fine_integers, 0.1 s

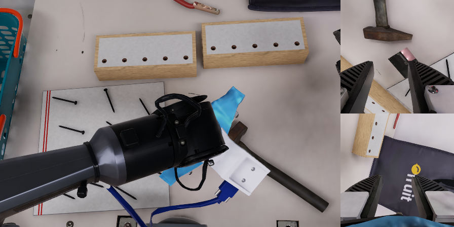R 313 -212 182, 90 21 -38, 30 31 90, 50. L 205 -9 94, 29 -8 -95, -72 63 -27, 46. Camera 1 -1 708, 37 8 -93, 4 -100 -7
31271,-21164,18212,11046,17882,9985,4980,20540,-851,9387,-12185,26256,-2866,4559

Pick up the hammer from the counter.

32537,-23729,21737,6857,16821,8493,4872,17936,-7334,7963,-12555,26743,-3593,4768
